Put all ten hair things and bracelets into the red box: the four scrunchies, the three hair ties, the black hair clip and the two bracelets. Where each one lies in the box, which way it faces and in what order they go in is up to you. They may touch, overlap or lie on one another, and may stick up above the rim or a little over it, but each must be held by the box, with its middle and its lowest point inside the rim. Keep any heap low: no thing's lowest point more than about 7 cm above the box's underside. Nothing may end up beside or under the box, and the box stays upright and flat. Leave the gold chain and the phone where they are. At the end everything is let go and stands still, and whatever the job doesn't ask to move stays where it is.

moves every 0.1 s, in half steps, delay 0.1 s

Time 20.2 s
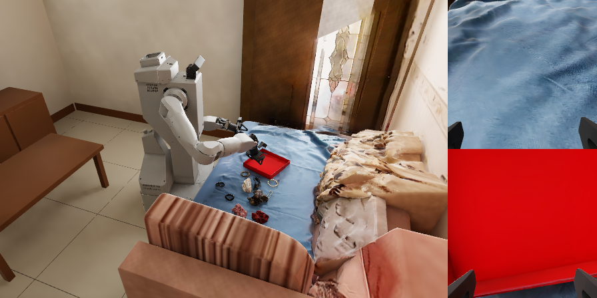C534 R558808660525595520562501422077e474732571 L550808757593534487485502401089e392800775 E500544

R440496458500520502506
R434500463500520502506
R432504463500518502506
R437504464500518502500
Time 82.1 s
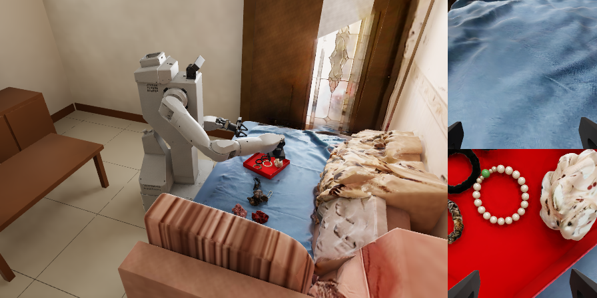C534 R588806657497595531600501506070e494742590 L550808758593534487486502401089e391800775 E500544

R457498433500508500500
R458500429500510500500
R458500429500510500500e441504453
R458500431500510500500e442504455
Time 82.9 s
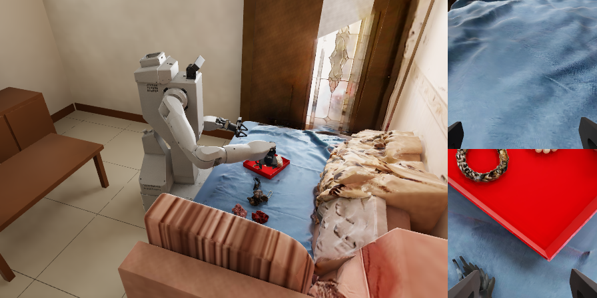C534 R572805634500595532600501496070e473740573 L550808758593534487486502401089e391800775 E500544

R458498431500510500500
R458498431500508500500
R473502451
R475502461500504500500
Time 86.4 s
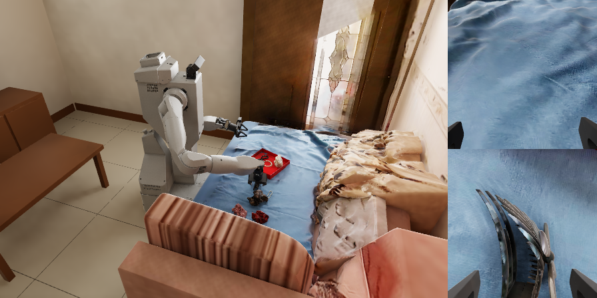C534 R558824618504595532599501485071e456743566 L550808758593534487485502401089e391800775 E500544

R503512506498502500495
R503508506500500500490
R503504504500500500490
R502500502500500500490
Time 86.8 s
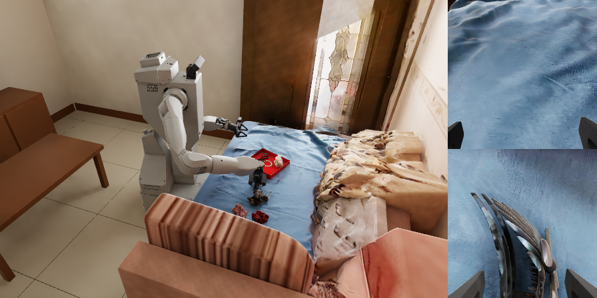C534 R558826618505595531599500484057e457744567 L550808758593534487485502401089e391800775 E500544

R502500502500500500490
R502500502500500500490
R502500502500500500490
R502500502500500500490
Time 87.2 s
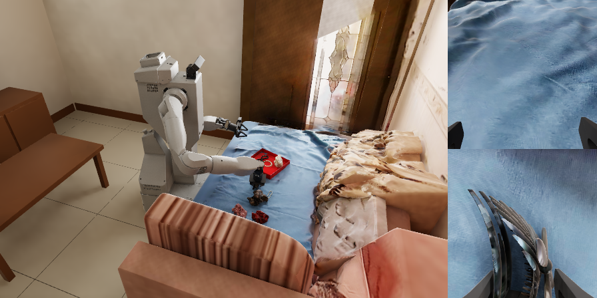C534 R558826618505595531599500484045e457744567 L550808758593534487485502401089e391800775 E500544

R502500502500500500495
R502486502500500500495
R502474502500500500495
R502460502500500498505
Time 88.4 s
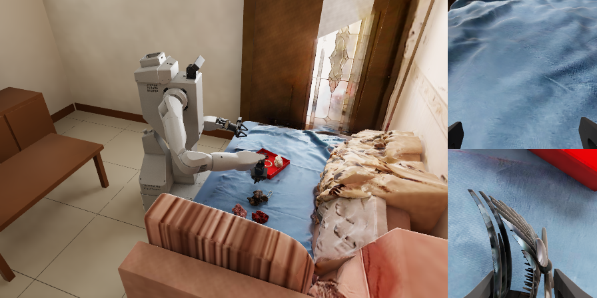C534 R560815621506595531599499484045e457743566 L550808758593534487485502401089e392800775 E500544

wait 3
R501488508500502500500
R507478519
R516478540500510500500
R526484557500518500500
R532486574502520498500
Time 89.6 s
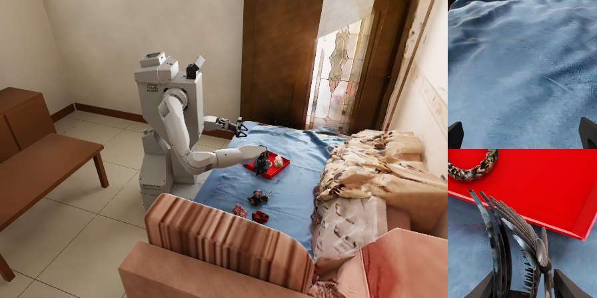C534 R568811638513595528591499460045e465748573 L550808758593534487485502401089e392800775 E500544

R521504576502526502500
R520506574502524502500
R523504576502524500500
R532498572500528500500e599362499
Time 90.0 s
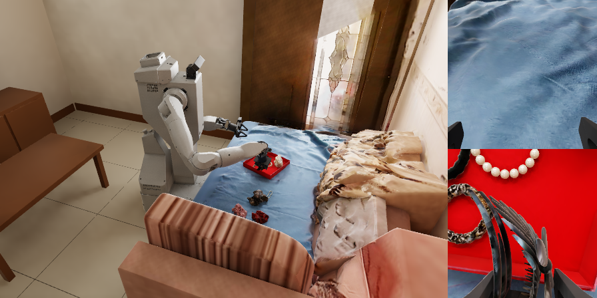C534 R568816652512595528586504449045e471751577 L550808758593534487485502401089e392800775 E500544

R556478569497540494500e613354511
R563478578497546494490e617372528
R563490588496550499495e617394545
R557508595494548501490e613426559
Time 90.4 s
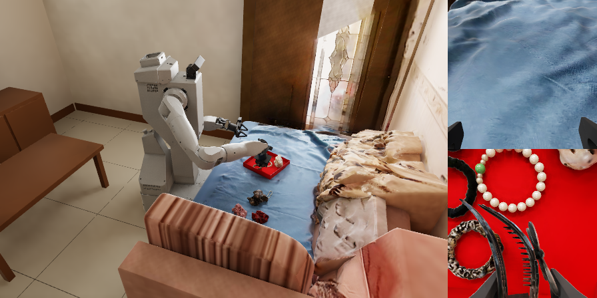C534 R573814660519594529579503439039e481742579 L550808758593534487485502401089e392800775 E500544

R559518591492544501495e605456570
R555524575492532501495e588476567
R543530561494518501495e567492559
R526524541498504498505
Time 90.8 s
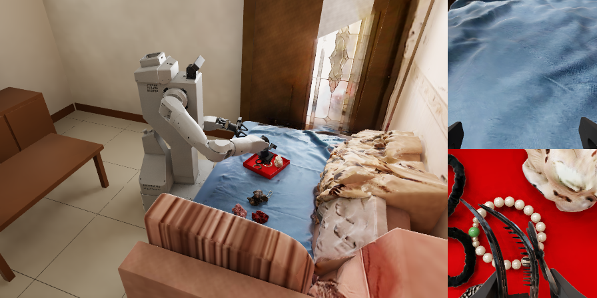C534 R581819672523595520567500425039e491738586 L550808758593534487485502401089e391800775 E500544

R500500500500500500500 B500500500
R500500500500500500500
R496496501
hold
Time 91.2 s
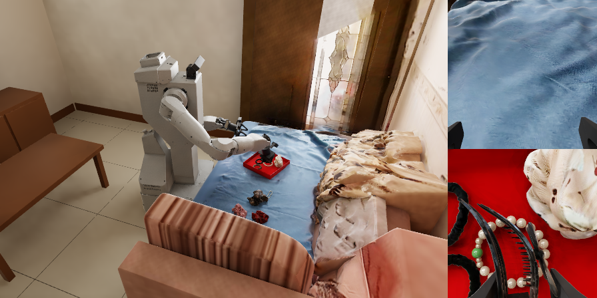C534 R582818674523595522567500426039e495738589 L550808758593534487486502401089e391800775 E500544

hold
R505500505500500500526
R508500513500500500526
R508498511500500500518
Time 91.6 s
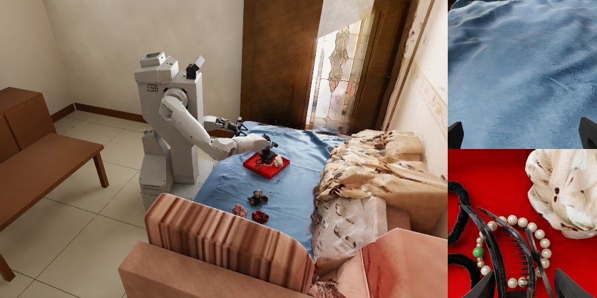C534 R582818674523595522567500426061e495738589 L550808758593534487486502401089e391800775 E500544

R503498508
R498490500e505480495
R497482494e503476490
R498464488
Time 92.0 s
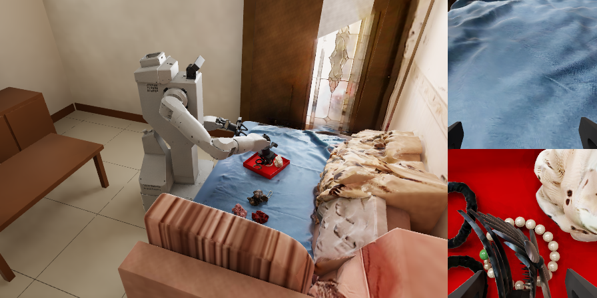C534 R580820675521596521568502426063e495736589 L550808758593534487486502401089e391800775 E500544

R499446490
R495450478
R496458472
R494466469
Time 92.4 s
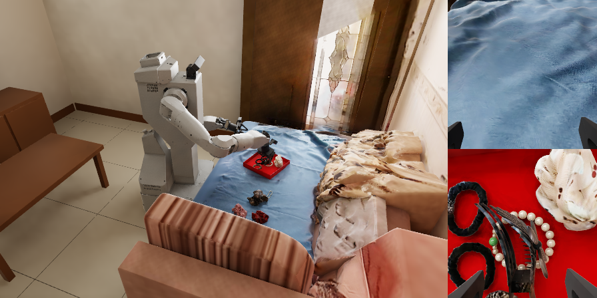C534 R580810673523595523568501427063e494731586 L550808758593534487486502401089e391800775 E500544

R490470469
R495478478
R500488488
R501498496
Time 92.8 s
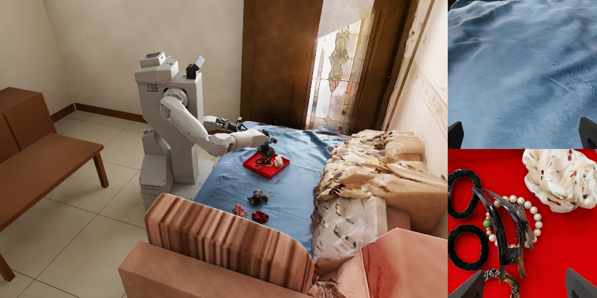C534 R579806669523595522567500426063e493727583 L550808758593534487486502401089e391800775 E500544

hold
hold
R496492486
R490484473
R485480450
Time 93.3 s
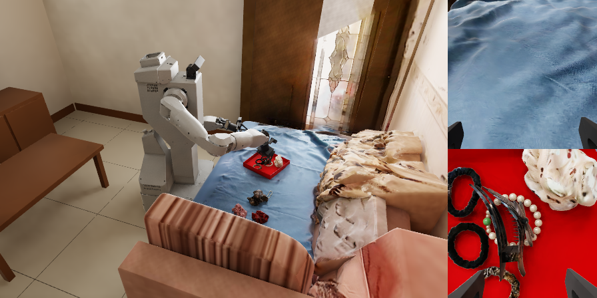C534 R577806668522595523568502427063e491726581 L550808758593534487486502401089e391800775 E500544

R486482429500504498500
R483486422500504498505
R479490422498504498505
R478490424500504498505e444498459
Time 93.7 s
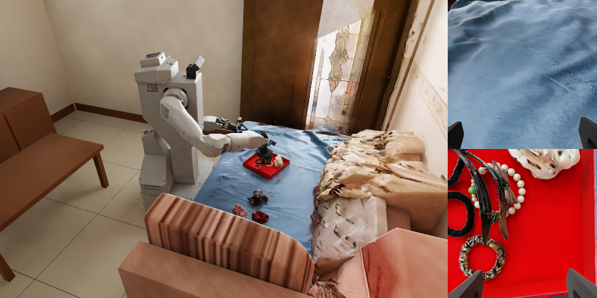C534 R573804655523595521567501426067e483723574 L550808758593534487486502401089e391800775 E500544

R480488428e443502463
R478492424
R474498425
R472498427498504502505
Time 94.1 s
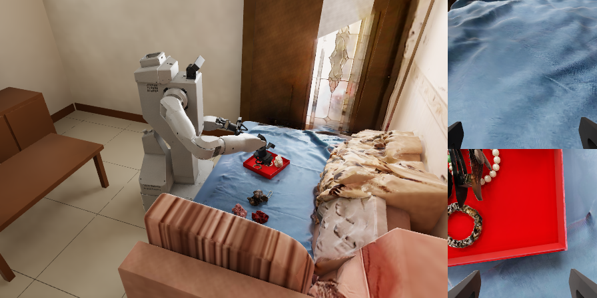C534 R569802642523595522567501425069e473722567 L550808758593534487486502401089e391800775 E500544

R478492426500504500505e442506471
R482484428500504498505e440508474
R480490424
R464510424
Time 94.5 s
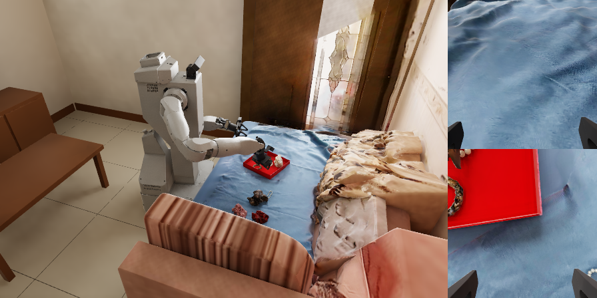C534 R566798629526594521565499424075e463721562 L550808758593534487486502401089e391800775 E500544

R468506426500504502500
R480490426500504498505e443500481
R482484426500504498505e445502483
R478490426500504498506
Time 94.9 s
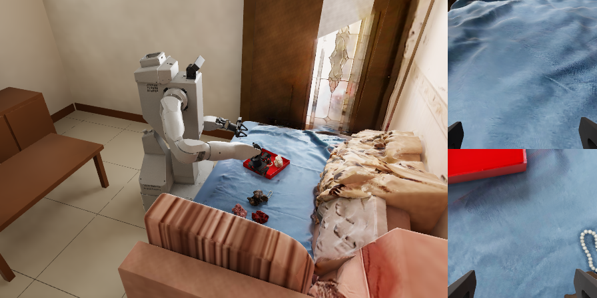C534 R562796615526594520565499424079e453720558 L550808758593534487486502401089e391800775 E500544

R466508426
R468506426
R478492426500504500500
R480492424500506500505
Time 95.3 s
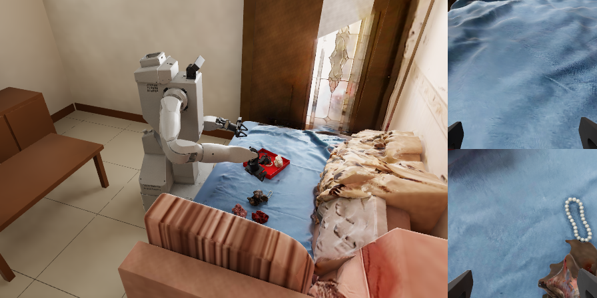C534 R554799604523595521564502424082e444719556 L550808758593534487486502401089e391800775 E500544

R481488422500506498505e453500492
R481490422e453502492
R475498423
R472516443
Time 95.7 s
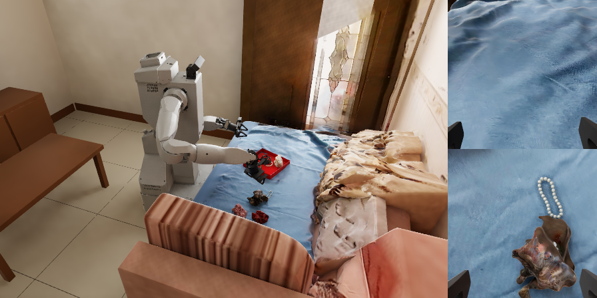C534 R553794590527594521564499423086e437718554 L550808758593534487486502401089e391800775 E500544

R476516455
R488504459
R493502461
R494502469
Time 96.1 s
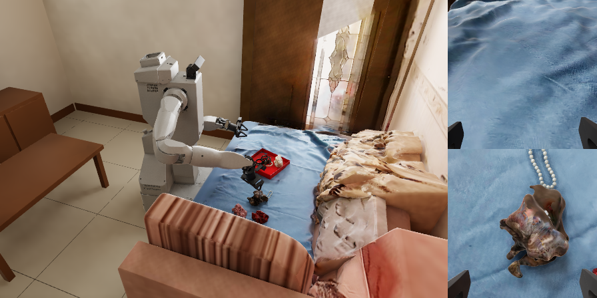C534 R549797583525595521563501422086e432717554 L550808758593534487485502401089e392800775 E500544

R496508474
R500514486
R501518490
R497520492
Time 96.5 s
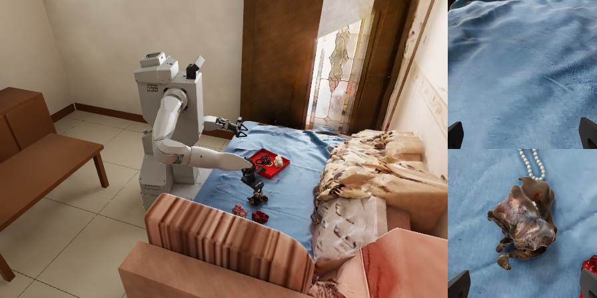C534 R548798579525594521562500422086e431717554 L550808758593534487485502401089e392800775 E500544

R499518492
R501518492
R503518494
R502514498
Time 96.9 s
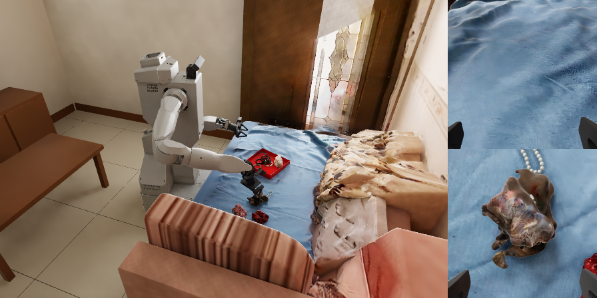C534 R548801577525595521562501421086e431717554 L550808758593534487485502401089e392800775 E500544

R500506500
hold
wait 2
R506518503
R513532506498502500500
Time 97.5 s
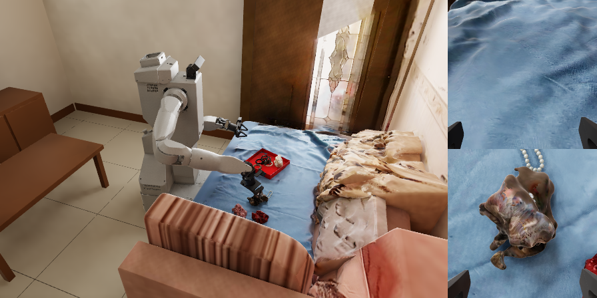C534 R549802577526595520562500421086e433718554 L550808758593534487485502401089e392800775 E500544

R516550512
R515556518
R515556518502502502500
R514554514
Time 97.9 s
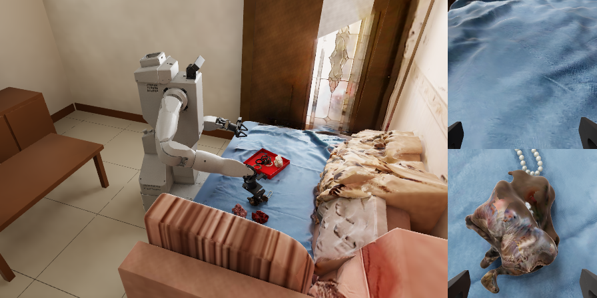C534 R552812579526595519561500420086e437721555 L550808758593534487485502401089e392800775 E500544

R512546511e519530509
R510540511e515530508
R503538510500500502495
R499538506500500502495
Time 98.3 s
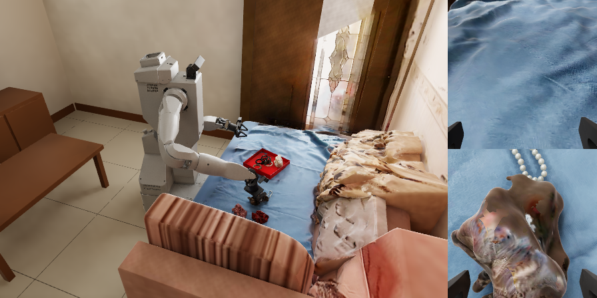C534 R555818581526594520560501420085e440725556 L550808758593534487485502401089e392800775 E500544

R498524502498500500490
R497518494496500501490
R497514490496500501490
R496512488494500501490
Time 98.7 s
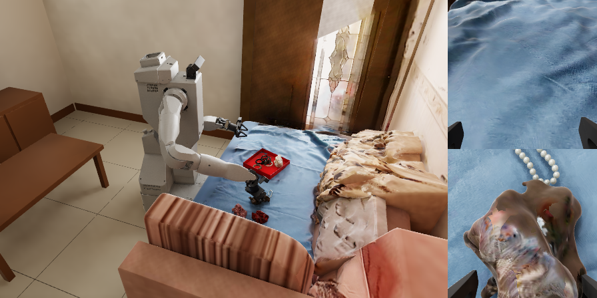C534 R555819583526594522561502421072e441726557 L550808758593534487485502401089e392800775 E500544

R494512489494502501490
R494514489496502503495
R494500487496502503495
R494488489496502501495
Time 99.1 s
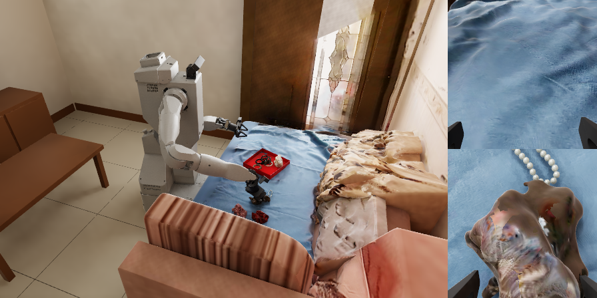C534 R555819583526594522561502421071e441726557 L550808758593534487485502401089e392800775 E500544

R495472493496502501505
R500462500
R503462510
R511462521
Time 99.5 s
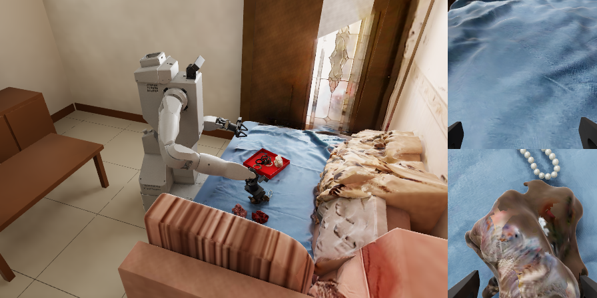C534 R554816583525595519560501420071e441725556 L550808758593534487485502401089e392800775 E500544

R509474519
R505486507
R502496500
R502496500
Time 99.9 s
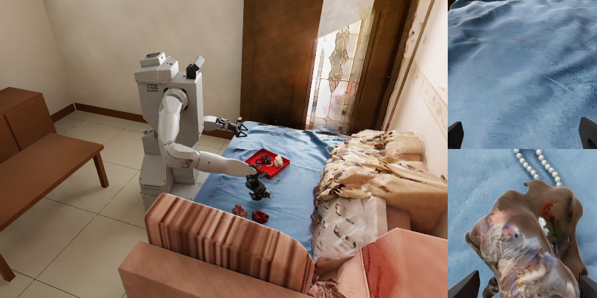C534 R555813586525595520560501420071e441725556 L550808758593534487485502401089e392800775 E500544

hold
R502496498
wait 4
R505486507
R507476519500498500500
R514476544
R523480562500494500500
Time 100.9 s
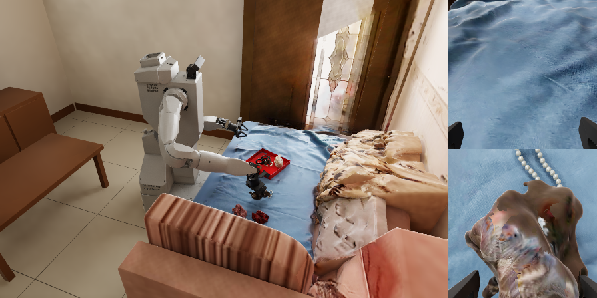C534 R555810588524595519560501420071e442725556 L550808758593534487485502401089e392800775 E500544

R526486571500492500500
R527490581500490498500
R527492579500492498500
R527492575502492500500
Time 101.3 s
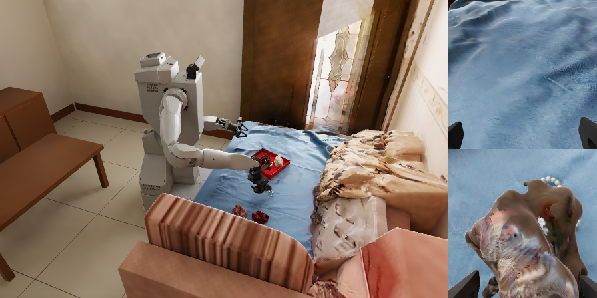C534 R560808601524595520563500423071e448726558 L550808757593534487485502401089e392800775 E500544

R527494575502492500500
R527494577502492500500
R525494577500492500500
R525494577500490500500e551498519
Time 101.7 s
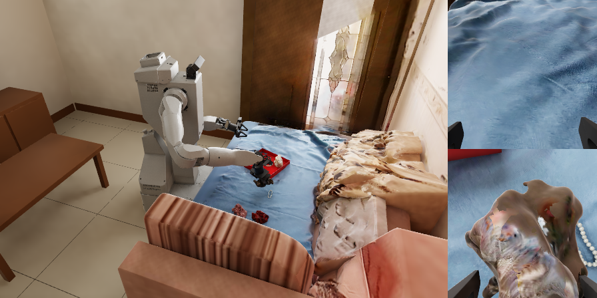C534 R564807614522595521567501426071e456728561 L550808757593534487485502401089e392800775 E500544

R527492579502490498500e553496519
R531484577502490498500
R533482576500492498500
R527490575500492500500
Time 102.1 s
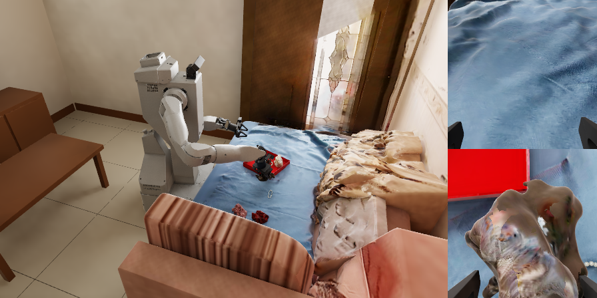C534 R569806627521595522571501429070e465729565 L550808757593534487485502401089e392800775 E500544

R525496577502492498500
R525500575502492500500
R526506573500494500500e555502531
R526510573500494500500e555500535
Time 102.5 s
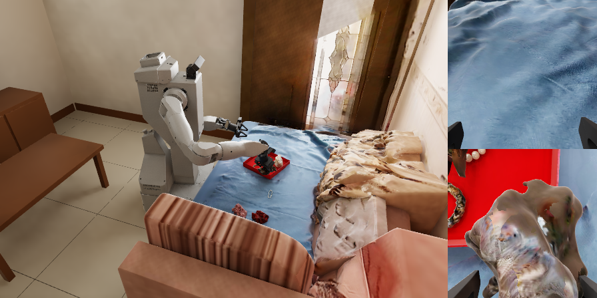C534 R574806641521595524574501433070e474731570 L550808757593534487485502401089e392800775 E500544

R528518569500494498500
R527528563
R520536544
R510538531
